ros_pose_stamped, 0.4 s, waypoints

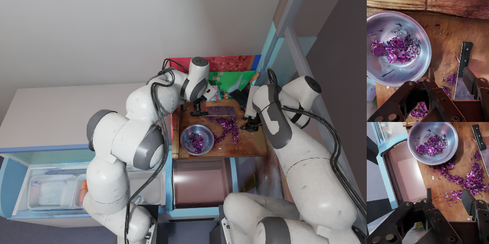R 372 -248 316, 13 40 -91, 96 -29 0, 48. L 535 -43 191, 1 2 -100, 100 8 1, 45. Camera -102 -1 1136, 51 2 -86, 0 -100 -2
right_pose: {position: {x: 0.3722, y: -0.2482, z: 0.3163}, orientation: {x: -0.784, y: -0.582, z: -0.175, w: 0.128}}
right_gripper: {position: 0.0477}
left_pose: {position: {x: 0.5351, y: -0.0433, z: 0.1907}, orientation: {x: -0.679, y: -0.734, z: -0.011, w: 0.006}}
left_gripper: {position: 0.0454}

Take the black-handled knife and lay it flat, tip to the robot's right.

right_pose: {position: {x: 0.3718, y: -0.2484, z: 0.3163}, orientation: {x: -0.784, y: -0.581, z: -0.174, w: 0.130}}
right_gripper: {position: 0.0485}
left_pose: {position: {x: 0.5285, y: -0.0417, z: 0.1888}, orientation: {x: -0.663, y: -0.748, z: -0.001, w: -0.002}}
left_gripper: {position: 0.0455}
